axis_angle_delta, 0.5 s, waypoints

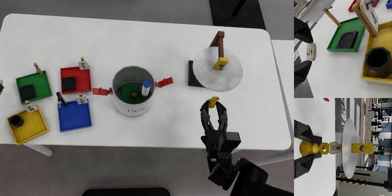R 460 -293 150, 97 -9 -21, -9 -100 0, 25. L 532 496 92, 72 -14 -68, -28 84 -47, 35. Camera 168 21 962, 36 -9 -93, -2 -100 8

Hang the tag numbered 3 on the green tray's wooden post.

right position: 0.0 0.0 0.1; rotation: 0.86 -0.50 -0.09 0.2; gripper: 0.0
left position: 1.1 -3.9 2.6; rotation: -0.63 0.12 0.77 34.3; gripper: 0.0
